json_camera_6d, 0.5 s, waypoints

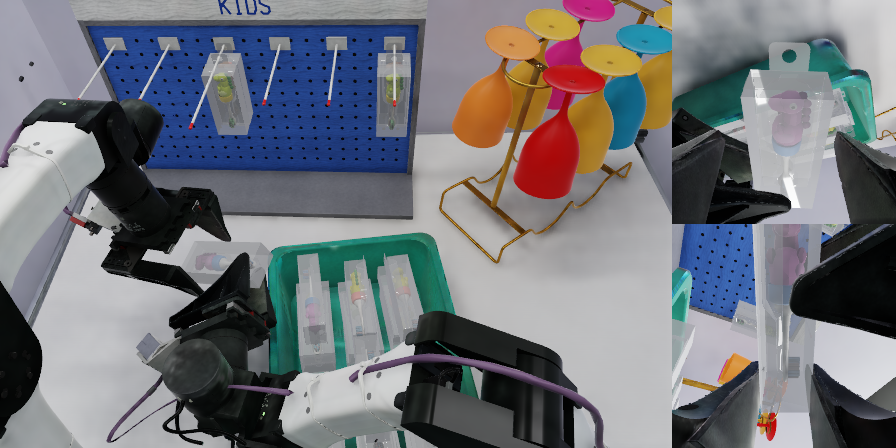R -115 63 693, -14 -73 67, -44 -56 -70, 29. L -175 51 721, 26 60 76, 31 -79 52, 83. Camera 751, -4 -65 -76
{"right": {"position": [-0.115, 0.063, 0.693], "rotation": [-0.887, 0.395, 0.239, -0.439, -0.564, -0.699], "gripper": 0.029}, "left": {"position": [-0.175, 0.051, 0.721], "rotation": [-0.913, -0.096, 0.396, 0.310, -0.794, 0.523], "gripper": 0.083}}

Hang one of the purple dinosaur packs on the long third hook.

{"right": {"position": [-0.115, 0.063, 0.693], "rotation": [-0.888, 0.393, 0.240, -0.439, -0.564, -0.700], "gripper": 0.016}, "left": {"position": [-0.170, 0.050, 0.727], "rotation": [-0.909, -0.112, 0.402, 0.315, -0.816, 0.484], "gripper": 0.082}}
